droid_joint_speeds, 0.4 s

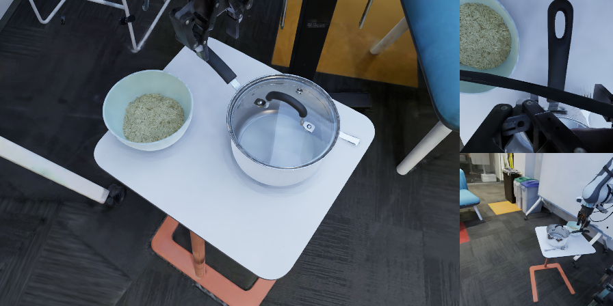R joints -22 33 -6 -126 9 158 -80, 477 -263 152, 0 0 -100, -69 72 0, 58. Camera 886 -256 571, -46 1 -89, 3 100 0

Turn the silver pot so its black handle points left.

[0.01, 0.16, 0.01, 0.11, 0.01, 0.02, 0.03, 0.32]
